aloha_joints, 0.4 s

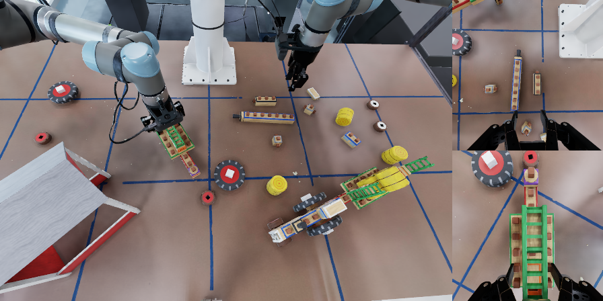R joints 31 -60 101 -90 109 38, 415 -160 82, 1 0 -100, 49 -87 0, 78. L joints -27 -93 -132 -88 -108 19, 283 308 171, 0 0 -100, -100 2 0, 55. Camera 803 5 700, -42 7 -90, 6 100 5
[-0.467, -1.617, -2.306, -1.542, -1.887, 0.339, 0.63, 0.542, -1.040, 1.761, -1.577, 1.907, 0.663, 0.88]

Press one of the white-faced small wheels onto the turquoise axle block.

[-0.467, -1.617, -2.306, -1.542, -1.887, 0.339, 0.64, 0.540, -1.040, 1.750, -1.566, 1.904, 0.665, 0.78]
